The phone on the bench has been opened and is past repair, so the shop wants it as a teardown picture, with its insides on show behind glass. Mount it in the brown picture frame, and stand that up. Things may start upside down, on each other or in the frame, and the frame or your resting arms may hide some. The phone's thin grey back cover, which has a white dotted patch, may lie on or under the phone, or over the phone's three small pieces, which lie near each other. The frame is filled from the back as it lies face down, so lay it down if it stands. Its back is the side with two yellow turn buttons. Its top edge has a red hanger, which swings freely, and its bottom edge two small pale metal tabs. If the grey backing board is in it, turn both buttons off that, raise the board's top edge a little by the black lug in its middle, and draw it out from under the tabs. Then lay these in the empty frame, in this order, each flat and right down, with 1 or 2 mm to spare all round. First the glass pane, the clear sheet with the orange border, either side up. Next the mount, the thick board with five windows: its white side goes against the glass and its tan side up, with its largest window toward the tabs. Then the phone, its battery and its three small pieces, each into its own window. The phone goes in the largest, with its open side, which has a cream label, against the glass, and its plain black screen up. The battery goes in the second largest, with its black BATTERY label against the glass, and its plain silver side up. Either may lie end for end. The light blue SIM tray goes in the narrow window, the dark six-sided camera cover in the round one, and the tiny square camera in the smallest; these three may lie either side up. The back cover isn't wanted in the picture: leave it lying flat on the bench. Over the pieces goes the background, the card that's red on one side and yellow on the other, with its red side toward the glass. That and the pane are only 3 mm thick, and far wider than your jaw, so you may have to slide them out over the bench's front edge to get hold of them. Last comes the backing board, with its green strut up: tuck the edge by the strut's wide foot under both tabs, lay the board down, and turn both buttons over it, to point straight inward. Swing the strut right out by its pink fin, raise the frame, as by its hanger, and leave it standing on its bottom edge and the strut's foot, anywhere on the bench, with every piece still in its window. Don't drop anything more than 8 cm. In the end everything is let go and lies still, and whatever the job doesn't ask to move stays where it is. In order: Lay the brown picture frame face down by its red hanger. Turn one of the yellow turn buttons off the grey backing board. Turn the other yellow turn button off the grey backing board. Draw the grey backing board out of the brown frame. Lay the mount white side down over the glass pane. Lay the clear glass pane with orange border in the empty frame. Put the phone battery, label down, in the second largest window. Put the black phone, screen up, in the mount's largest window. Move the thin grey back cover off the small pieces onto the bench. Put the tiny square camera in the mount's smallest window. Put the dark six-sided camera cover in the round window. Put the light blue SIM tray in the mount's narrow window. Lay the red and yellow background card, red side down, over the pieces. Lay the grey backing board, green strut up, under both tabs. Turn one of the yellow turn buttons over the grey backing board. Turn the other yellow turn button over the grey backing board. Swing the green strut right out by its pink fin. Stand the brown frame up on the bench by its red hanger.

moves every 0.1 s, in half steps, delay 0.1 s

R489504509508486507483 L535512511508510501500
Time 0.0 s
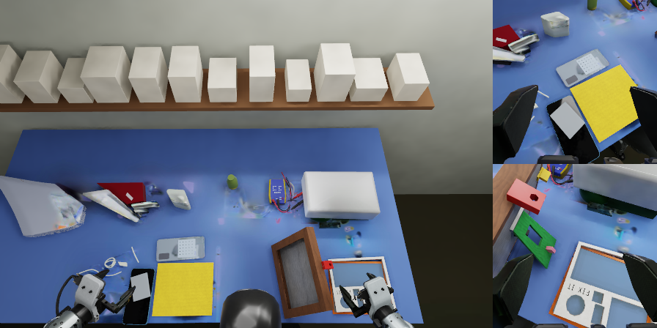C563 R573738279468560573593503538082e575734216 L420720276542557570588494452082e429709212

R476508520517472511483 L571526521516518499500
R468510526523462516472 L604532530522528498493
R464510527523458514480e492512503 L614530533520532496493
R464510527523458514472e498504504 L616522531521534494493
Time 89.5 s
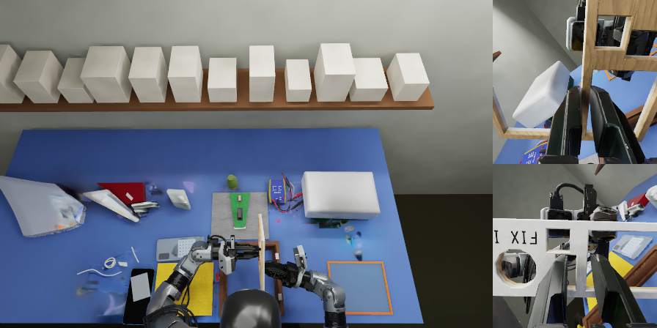C563 R510737287405478523498575566019e561748235 L511740298600499498499562421008e443739260

hold
hold
R524506496
R549508494
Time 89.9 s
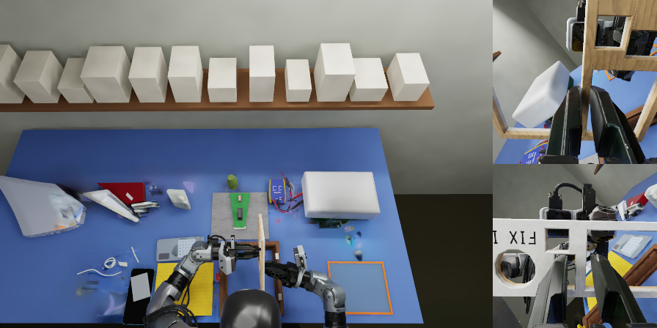C563 R510738287405478523498576565019e562748235 L511740298600499498499562421008e443739260

R567510491
R571512491
R549510494
R524508498
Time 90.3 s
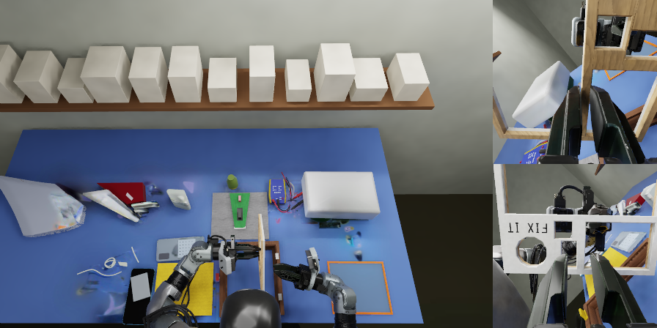C563 R521739285405477523497576565019e566746233 L511740298600499498499562421008e443739260

R508504501
R506506500
R506506500
R506506500
R506506500
R504506500
R504506500
R504506500
R504506500
R504506500
R504506500
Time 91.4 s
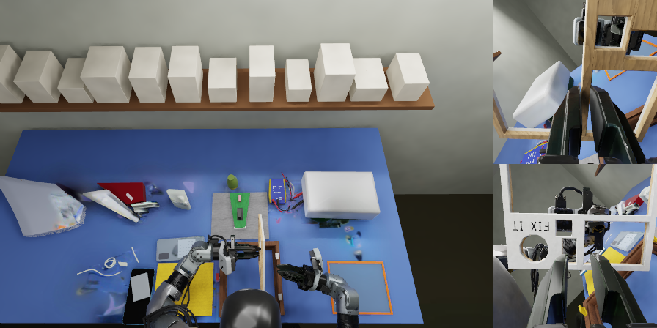C563 R522739285405477523497576565019e567745233 L511740298600499498499562421008e443739260

R502504500
hold
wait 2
R530512504500500472505 L482494499
R558524506498500444505 L464490499
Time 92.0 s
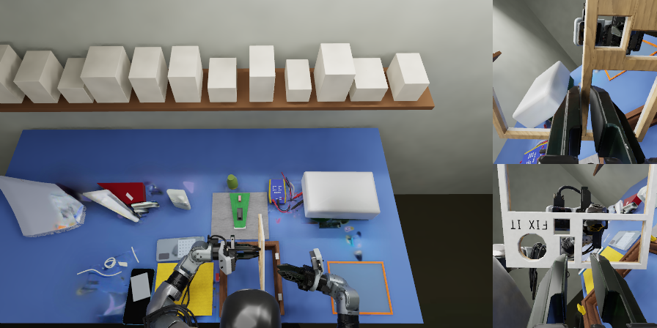C563 R523740286405481523501576565021e570743233 L511739299600499498499562421008e442739260

R581534510498500424509 L450494494509506513493
R585536513498500422506 L451496488518512523493
R597546517498496422510 L449504486523516536493
R607552518496492423507 L449506484527516538493
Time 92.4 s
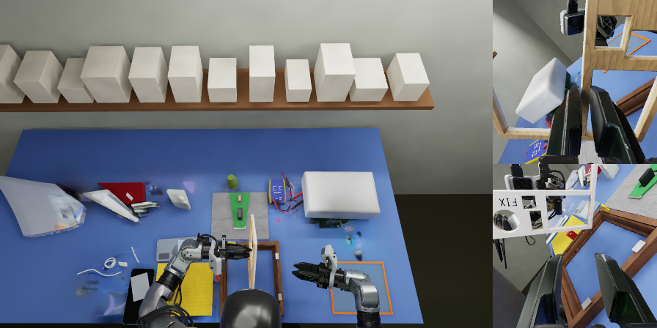C563 R537747287406528521534568564032e579732236 L502739297599511493487567427008e438734259

R619554523494492423511 L449508482527518540493
R624550528494494423508 L449510482529518540493
R632540536500498428507 L449512482529518542494
R635534540505502434500 L447512484529516544494
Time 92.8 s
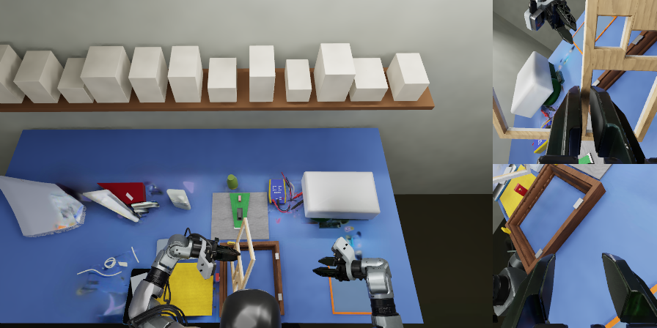C563 R557756291427566515557549566043e585720242 L493740295593535487464572440008e434727259

R638538535511492439500e502460532 L447512484529516544493
R638540529511482441500e495472538 L447512484529516544493
R621540511504466444500 L447512484529518542494
R603540496494458447500 L445510486529518542493
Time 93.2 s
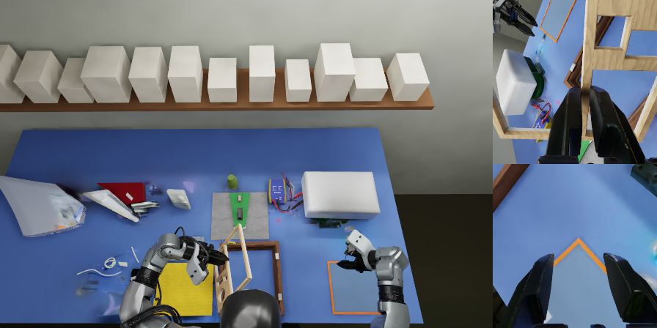C563 R579762297451586514563523575045e585715249 L484741292579559486441568457008e430721258

R565530489491470465500 L443510488529516544493
R539518489493486481500 L443512488529516544493
R519506493498498494500 L443512488529516544494e485448481
R508498501e502484502 L443510488529516544493e488446479
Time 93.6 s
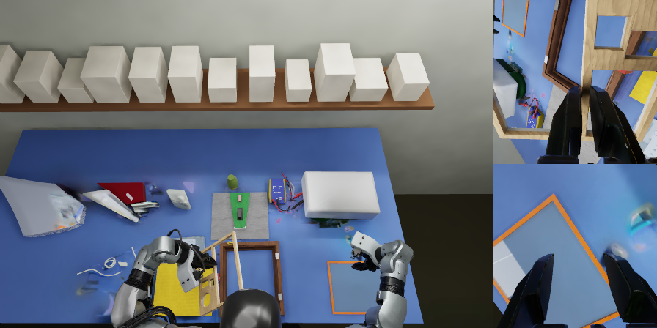C563 R587766295463593505554517582045e583715253 L475742289561579490422558476008e428715255

R506498502e502482502 L441514485527516546493
R504496504 L445518484525516544493
R504496504 L461512491518510529494
R508492507 L478506498509504515494
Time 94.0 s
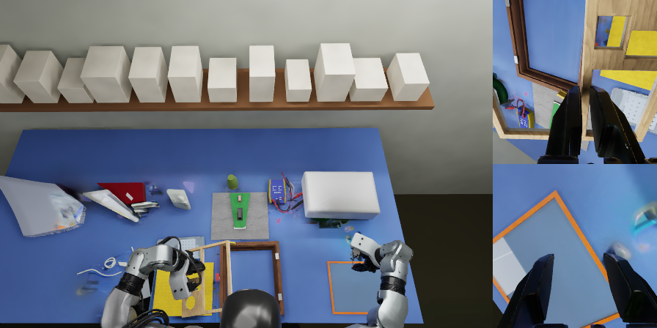C563 R586767295463593503553519583045e583713253 L467744287540592498409539491008e427708252

R508490507 L492502503
R508492507 L492502503
R508492507 L492502503
R508492507 L494502502
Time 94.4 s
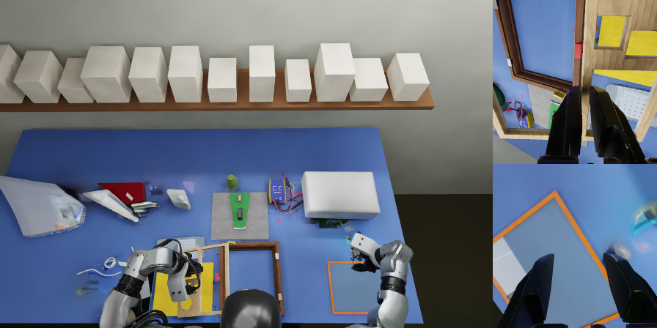C563 R586767295463593503553518583045e583713253 L467744286539592499408539494008e427707252

R508492507 L494502502
R508492507 L494502502
R508492507 L494502504
R508492507 L492502503
R508492507 L494502504
R508492507 L494502502
R508492507 L494502502
R508492507 L494502502
R508494505 L494502502
R506496504 L494502502
R502496502 L494502502
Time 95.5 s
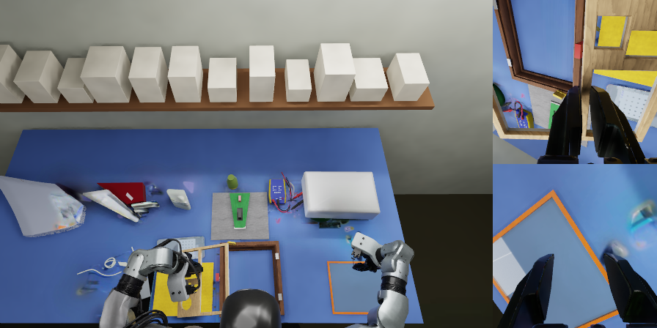C563 R587766295464593504555517582045e583713253 L467744286539592499408539494008e427707252

R500496504 L494502502
L494502502
L494502502
L496502502
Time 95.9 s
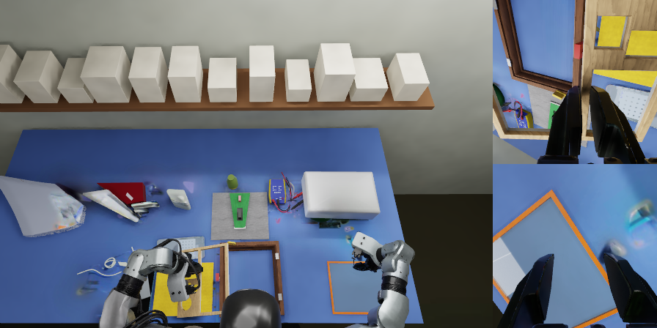C563 R587766295464593505555517582045e583713253 L466744286539592498408539493008e426707251

L498500502
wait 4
R498518498
R496536498
R492550495
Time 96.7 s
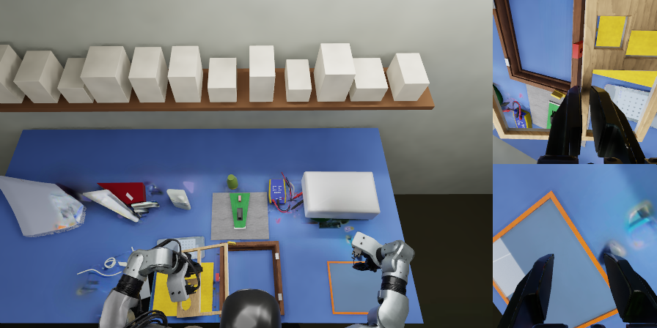C563 R587768296464593506555516582045e583714254 L466744286538592499408538493008e426707251

R490556493
R495546492
R499534492
R500524494
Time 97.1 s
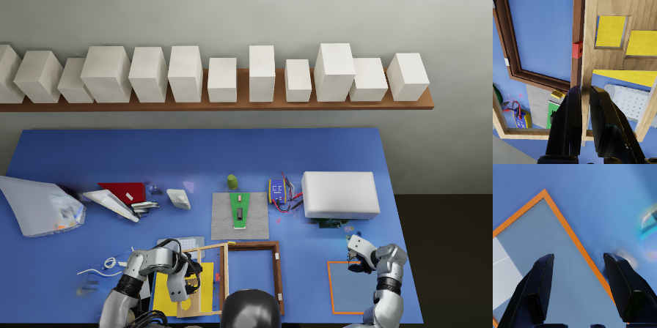C563 R586774296463593507555516582045e582717254 L466744286538592499408538493008e426707251

R500520494
R498516494
R498510496
R498506496
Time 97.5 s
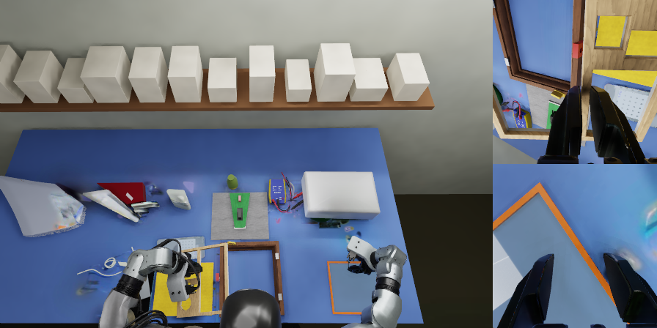C563 R586776295463593507556516582045e582718254 L466744286538592499408538493008e426707251

R496506496
R496506496
R496506496
R498506496
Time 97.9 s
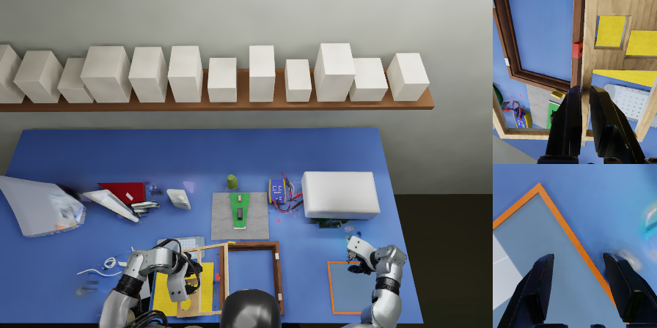C563 R586776295463593507555516582045e582718254 L466744286538592499408538493008e426707251

R498506494
R498506494
R496506496
R498506496
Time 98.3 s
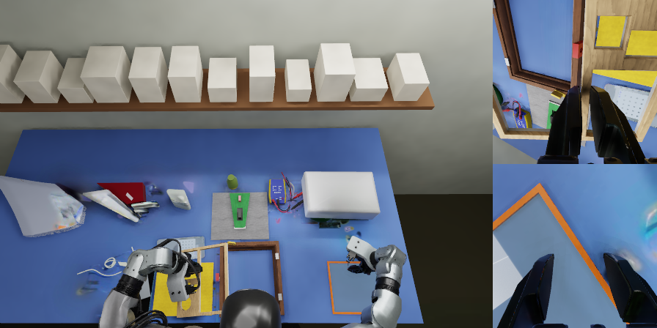C563 R586776295463593506555516582045e582718254 L466744286538592499408538493008e426707251

R500506494
R498506494
R498506496
R498506496
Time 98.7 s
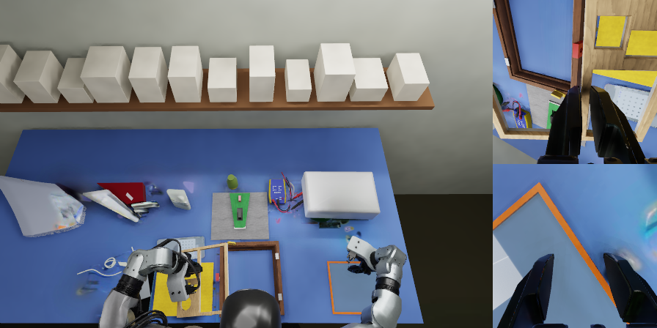C563 R586776295463593506555516582045e582718255 L466744286538592499408538493008e426707251

R498506494
R498506496
R496506496
R500504478
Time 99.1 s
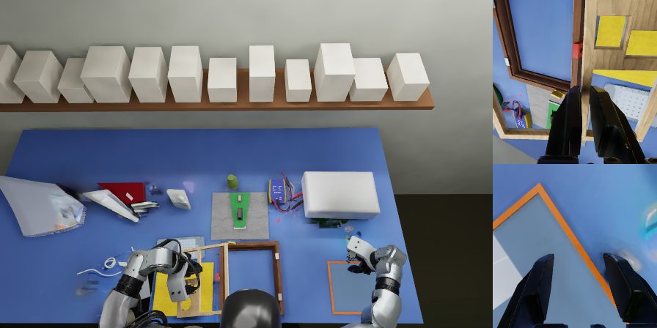C563 R586776295463593507555516582045e582718253 L466744286538592499408538493008e426707251

R497502464
R496500454
R491500457
R491500457
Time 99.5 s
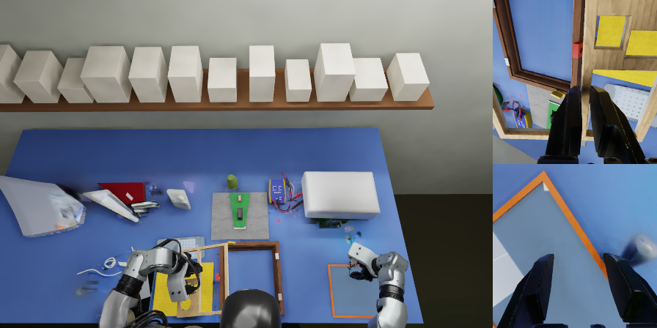C563 R587777289465593506555516582045e585716248 L466744286538592499408538493008e426707251

R493500457
R493500455
R493500457
R494500473
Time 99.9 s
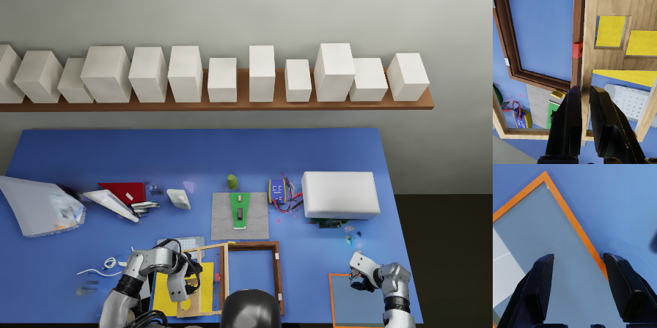C563 R587777281465593506555516582045e587712242 L466744286538592499408538493008e426707251

R495500488
R498480504
R499462508
R500466506
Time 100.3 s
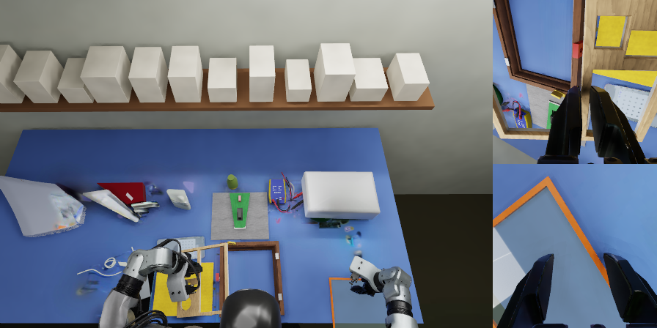C563 R586774281464593506555516582045e587710240 L466744286538592499408538493008e426707251

R498484500
R498498496
hold
R502500496
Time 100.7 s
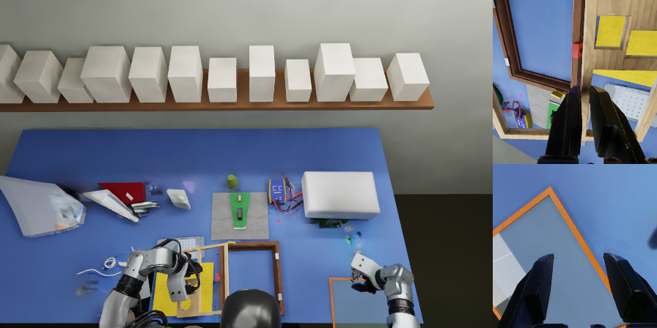C563 R586772282463593506555516582045e587708240 L466744286538592499408538493008e426707251

R502500496
R500500496
R502500494
R502500494
R502500494
R502500496
R502500496
R500500496
R502502494
R502502494
R502502494498500500482 L498502494498500502493
R502502494498500500482 L497502488496502504493
R502502494498500500489 L495502482494502504493
R502502494 L498502478492504503493
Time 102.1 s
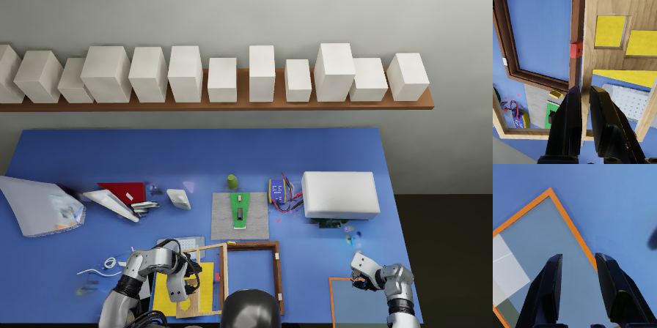C563 R586771282463593506555516582028e587708240 L465744286537593498407537492008e426706251

R500502494 L496502478492504503493
R500502494 L498504476492504503493
R500500496 L499502484494504502493
R502500496 L501502490
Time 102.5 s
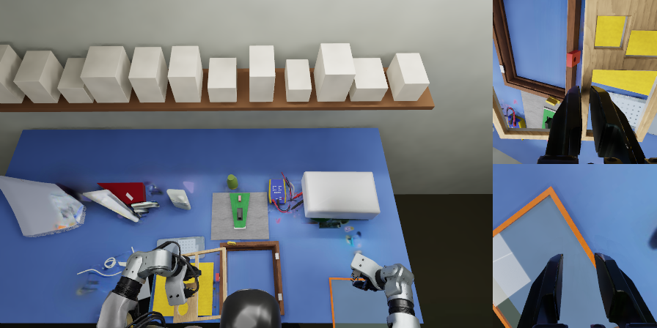C563 R586772281463593506555516582027e587708240 L464744283534594494406534491008e426705250

R502500496 L502502496e502494500
L502502496e500492500
L500504496
L498508494
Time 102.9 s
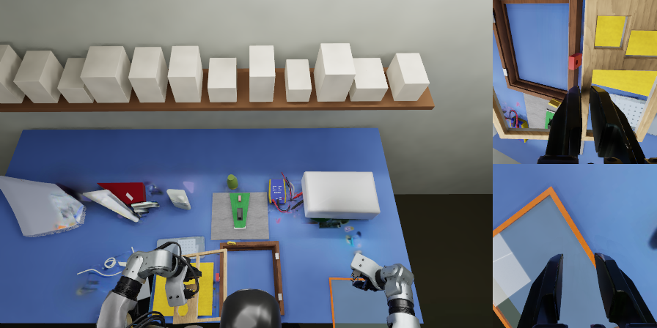C563 R586772281463593506555516582027e587708240 L465743282535593493407535493008e426704250

L498506498
L498504498
L498504498
L498504498
L498504498
L498504498
L498504498
Re500500498
R498502502508494499500e501502492
R496502506516488497500e501506482
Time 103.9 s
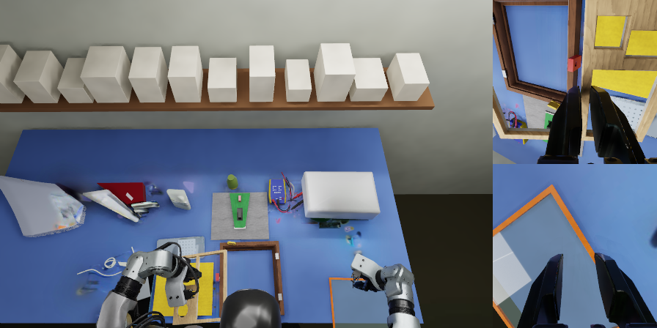C563 R586772281463593506555517582027e587708239 L465744282535593492407535493008e426704250

R495500510526480496500e502510474
R495492516537476495500e503510466
R497484518543472493500e501508458
R497472518549472492500e500506454
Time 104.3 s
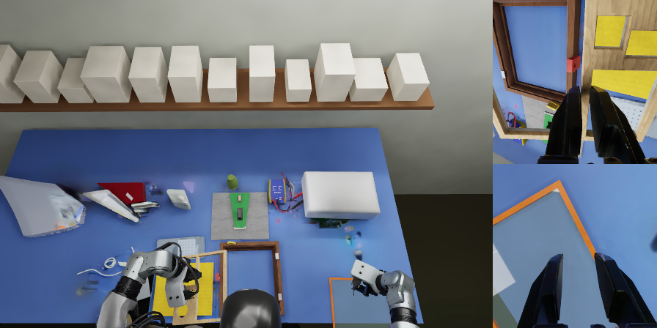C563 R586772280464592515545503589027e588709234 L465744282535593492406535493008e426704250

R501462516549472490500e498502452
R503454512547472486500e496496450
R503450510545474485500e495492456
R504452504537476485500e495490460
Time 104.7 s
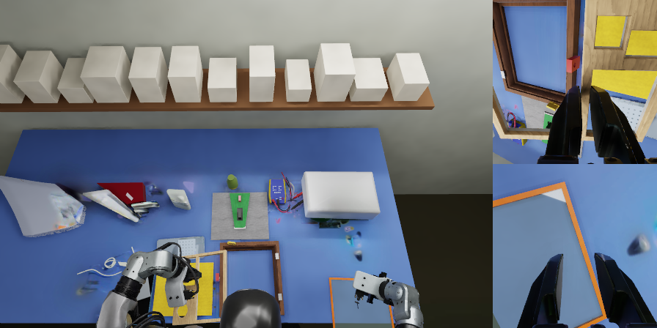C563 R588767279468589531529478593027e587708226 L465744282535593492406534493008e426704250

R502458502531482488500e494490467
R500470504521488492500e496494478
R500484504512494497500e497498488
R500492504506498498500
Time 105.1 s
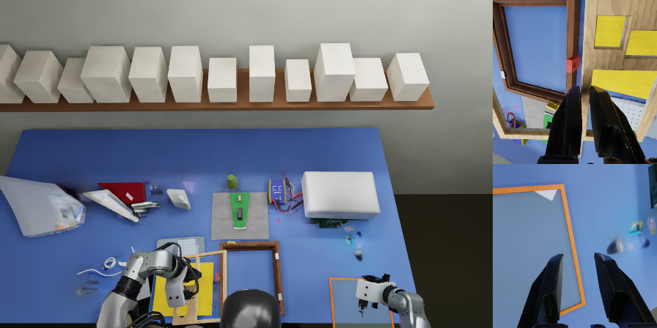C563 R588762280470587539519465592027e587706222 L465744282535593492406534493008e426704250

hold
hold
hold
R502502498
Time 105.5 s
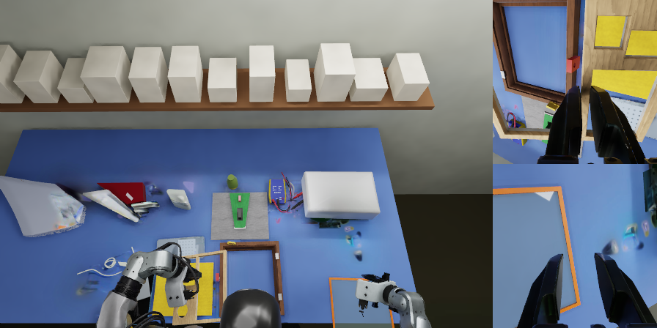C563 R588761280470586540518464592027e587706221 L465744282535593492406534493008e426704250

hold
hold
hold
hold
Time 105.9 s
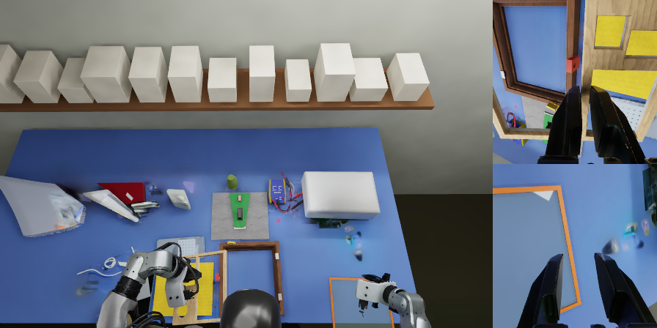C563 R588761280470586541519464591027e585707217 L465744282535593492406534493008e426704250

R506504472521514488500
R512506447540526475500
R515498433553532462500
R514484451562528457500
R514490443558526454500
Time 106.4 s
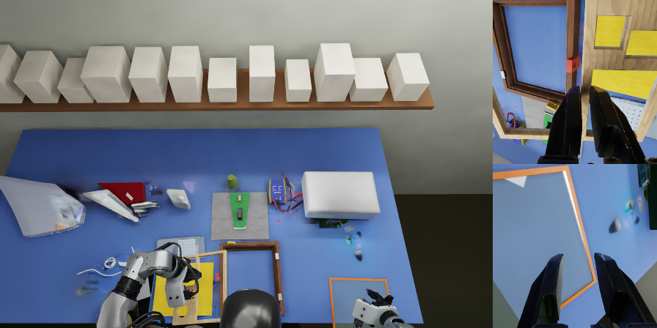C563 R591763269494574566529438573027e575710202 L465744282535593492406534493008e426704250

R513496437554528456500
R505502430551526458500
R504506428551526460500
R502508424549526462500
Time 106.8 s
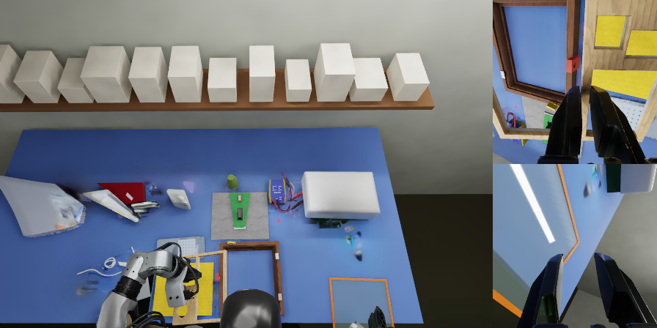C563 R596762258527544586520410539027e557718190 L465744282535593492406534493008e426704250

R502510420549528464500
R500516428549528466500
R501526434547528467500
R498546454528516480500
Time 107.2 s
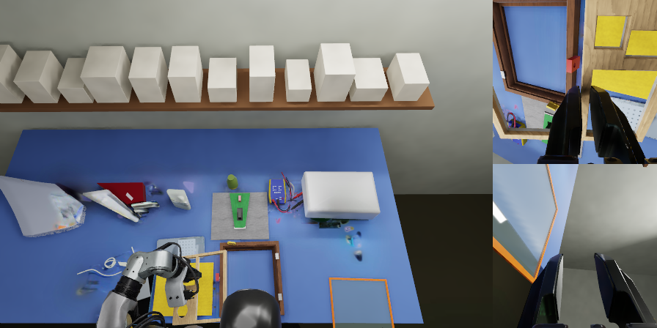C563 R598763247550506587503400505027e547727191 L465744282535593492406534493008e426704250

R497564466509506493500
R491578481
R493584489
R491560491494498502500
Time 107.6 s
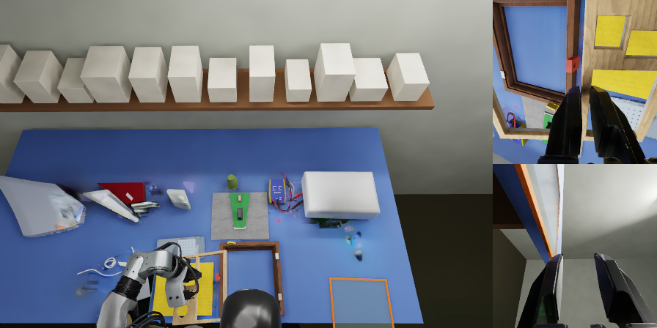C563 R599774244553498585499400499027e548734196 L465744282535593492406534493008e426704250

R491532489492498501500
R491510491
R492506497
R492506497
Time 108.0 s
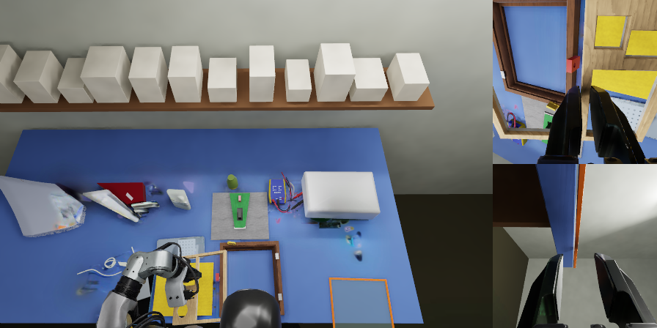C563 R599778243553500585499400501027e550737198 L465744282535593492406534493008e426704250

R492506497
R492504499
R492504499
R492504501
R492504499
R492504499
R490504499
R492504499
R492504499
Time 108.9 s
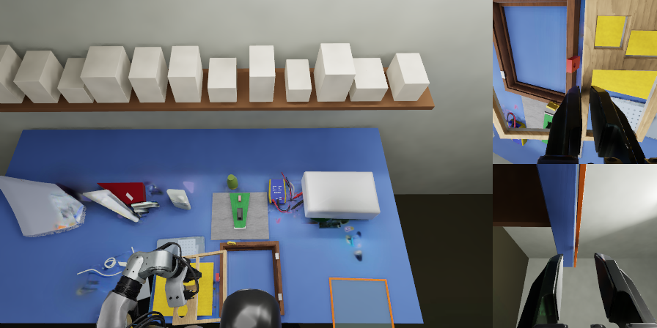C563 R599777243553500585499400501027e550737198 L465744282535593492406534493008e426704250

R492506499
R492506499
R493506517
R491506535
R492504552
R492504554
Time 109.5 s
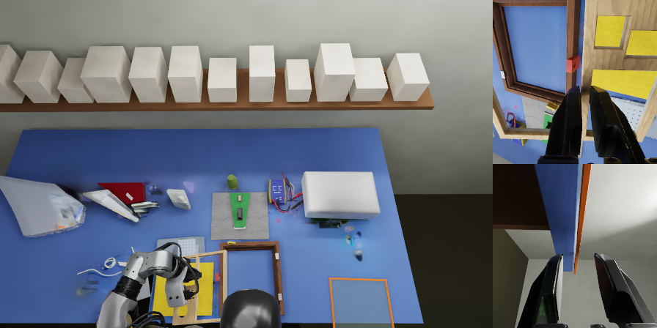C563 R599778248552501585498400502027e550737199 L465744282535593492406534493008e426704250

R493504536
R493504515
R492504503500500504473
R492504503502498504473
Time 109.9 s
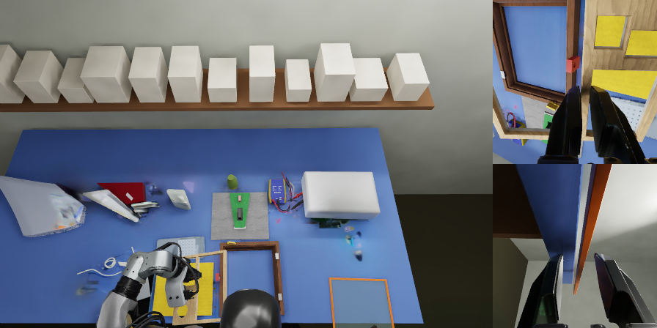C563 R599778252553501585498400502015e549739200 L465744282535593492406534493008e426704250

R492504503502498504485
R492502501
R494500502
R494500504
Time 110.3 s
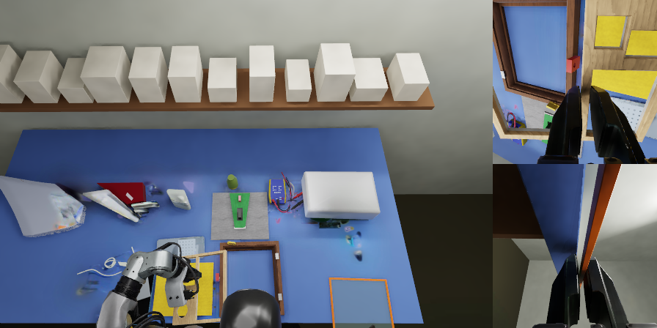C563 R599778252553501585499400502003e549739200 L465744282535593492406534493008e426704250

R494500502
R494500502
R494500502
R494500502
R494500502
R494500502
R496500502
R498500502
hold
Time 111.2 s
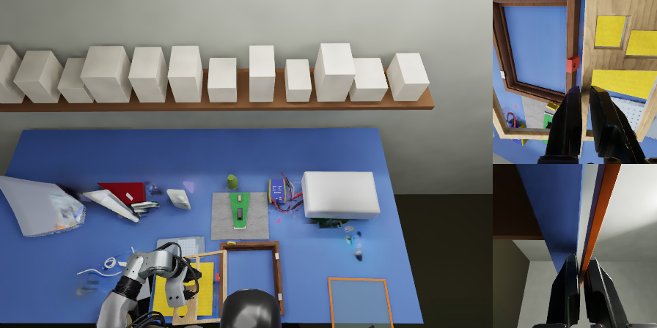C563 R598778252552501585499400502003e549738199 L465744282535593492406534493008e426704250

hold
R498472500
R498442498
R496418502
R495406508506502498498
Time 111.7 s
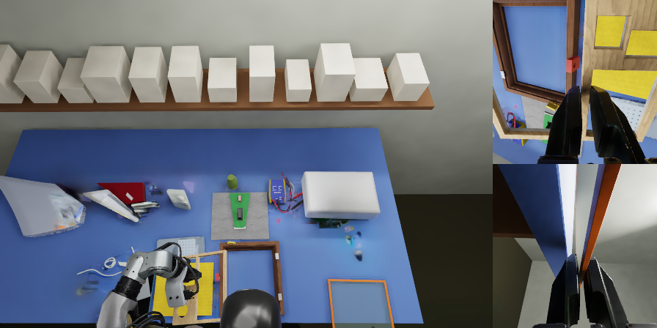C563 R597772250552504585500400505003e547734195 L465744282535593492406534493008e426704250

R478420520504490496498
R464434527502476494498
R438456543499460492498
R420470552497450492498
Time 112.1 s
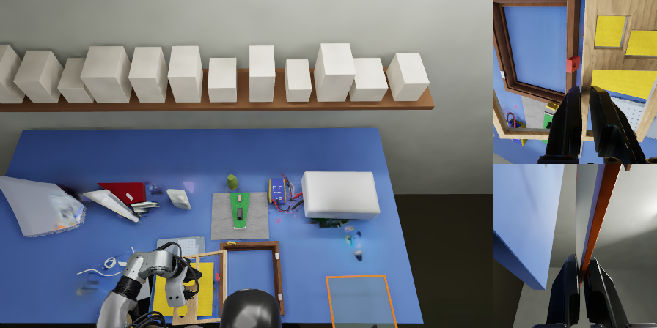C563 R592761254542504591498400505003e544728191 L465744282535593492406534493008e426704250

R405480557495444492498
R403482557495444490498
R402482555495444490498
R402482555493444489498
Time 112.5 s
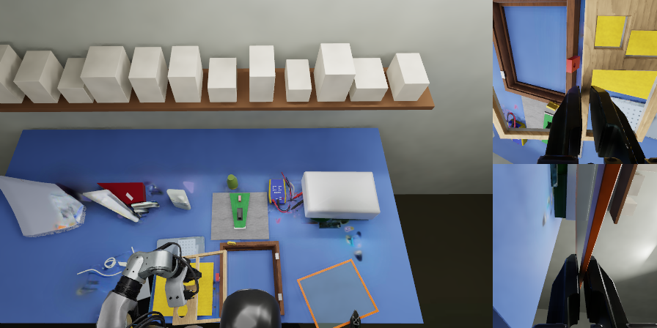C563 R576758264511506599491401507003e548725190 L465744282535593492406534493008e426704250

R402482555493444491498
R402482555493444491498
R402482555495444492498
R402482553495444492498
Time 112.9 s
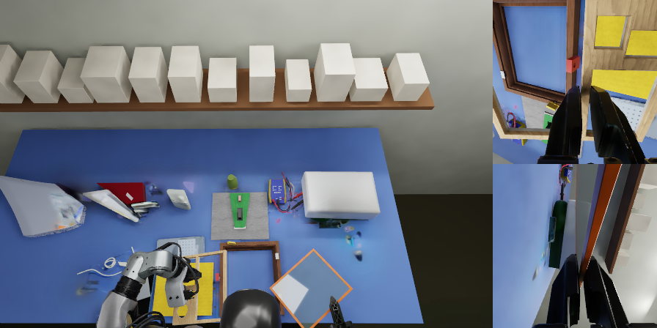C563 R559756273477513596483402509003e556725192 L465744282535593492406534493008e426704250

R404482551495446492498
R404480551494446494498
R404478551496446496498
R404478551494446498498
